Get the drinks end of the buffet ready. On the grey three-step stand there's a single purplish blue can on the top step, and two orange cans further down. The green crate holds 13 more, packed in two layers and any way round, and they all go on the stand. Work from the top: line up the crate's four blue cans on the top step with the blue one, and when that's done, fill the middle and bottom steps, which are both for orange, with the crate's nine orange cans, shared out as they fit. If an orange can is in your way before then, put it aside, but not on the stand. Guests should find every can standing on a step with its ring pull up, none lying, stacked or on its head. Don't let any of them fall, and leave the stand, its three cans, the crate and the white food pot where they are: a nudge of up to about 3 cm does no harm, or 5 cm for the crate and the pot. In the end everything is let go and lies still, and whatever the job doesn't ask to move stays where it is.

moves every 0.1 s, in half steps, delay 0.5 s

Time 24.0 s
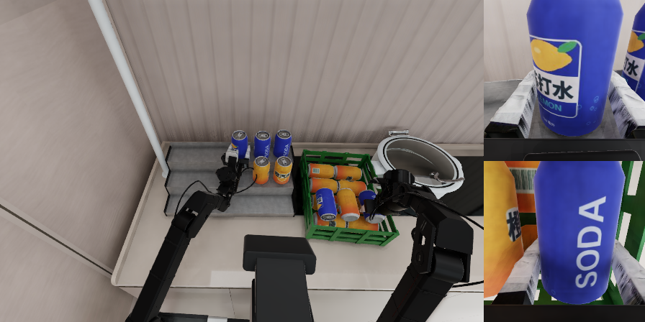C548 R617683350505595532600497492066 L494653412521474594598499478072

R374420536542450506490 L530442414479534481511
R364424543544448506490 L560444409465554472506
R362428543544448508490 L583450404454568464500
R360430545544450508490 L593458403444570465500
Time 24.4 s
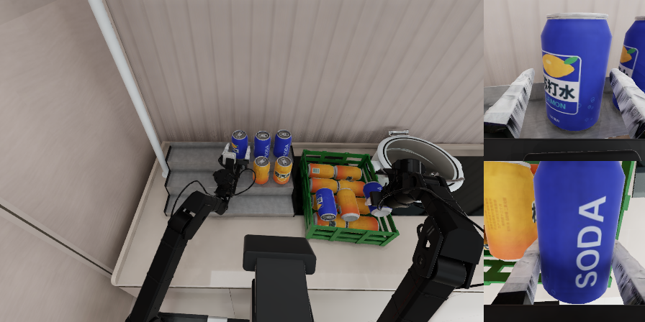C548 R613668351503593537600497497066 L492650406520473594598499479079

R362428545542452508490 L596468407438566467500
R360430545541456510490 L594478415437560473500
R358432549539458510490 L592486421437554479500
R362438541535460510490 L570502449453536490500
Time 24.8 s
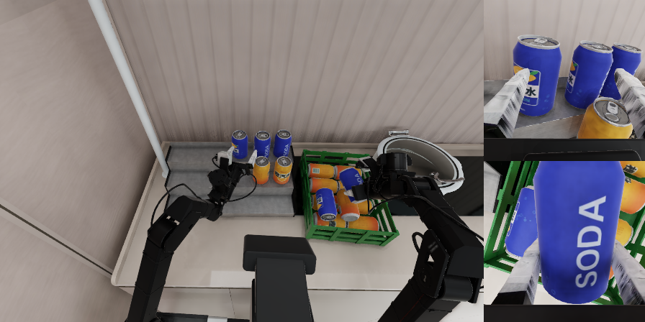C548 R589656358484581557595498530066 L500640391542483589586476455089

R370442534533464510490 L551514473470522499500
R403452523526474509490 L530528491482510503500
R433458515520482509490 L516538499488504507500
R466466508512492505490 L510542502490500506500
